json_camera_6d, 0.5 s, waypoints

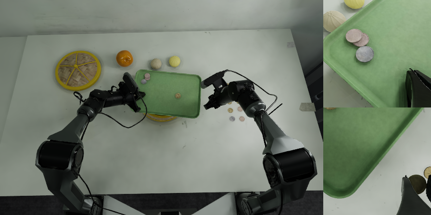R 214 -30 880, -14 12 98, 84 -51 18, 23. L -83 -54 912, 65 -13 75, 53 79 -32, 0. Camera 912, -2 -36 -93
{"right": {"position": [0.214, -0.030, 0.880], "rotation": [-0.527, -0.850, 0.033, 0.839, -0.513, 0.182], "gripper": 0.023}, "left": {"position": [-0.083, -0.054, 0.912], "rotation": [0.547, -0.598, -0.586, 0.525, 0.790, -0.316], "gripper": 0.000}}

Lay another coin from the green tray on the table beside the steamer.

{"right": {"position": [0.268, -0.001, 0.924], "rotation": [-0.406, -0.913, 0.032, 0.907, -0.398, 0.140], "gripper": 0.019}, "left": {"position": [-0.083, -0.054, 0.912], "rotation": [0.547, -0.598, -0.586, 0.524, 0.791, -0.317], "gripper": 0.000}}
